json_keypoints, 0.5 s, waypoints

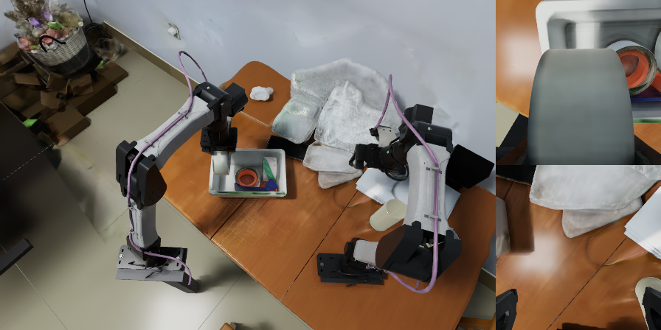R 248 -330 232, 27 21 -94, 0 -97 -22, 89. L 294 98 198, 0 0 -100, 0 -100 0, 45. Camera -165 -4 959, 48 2 -88, 4 -100 0
{"right": {"points": [215.1, -355.8, 344.9, 247.8, -276.8, 244.4, 247.8, -383.4, 220.1]}, "left": {"points": [294.5, 98.2, 317.9, 294.3, 65.6, 197.9, 294.2, 131.1, 198.0]}}

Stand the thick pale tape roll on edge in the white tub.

{"right": {"points": [214.9, -356.0, 344.7, 247.8, -276.8, 244.5, 247.8, -383.4, 220.0]}, "left": {"points": [308.9, 96.1, 281.4, 312.4, 83.2, 161.7, 311.9, 103.4, 161.2]}}
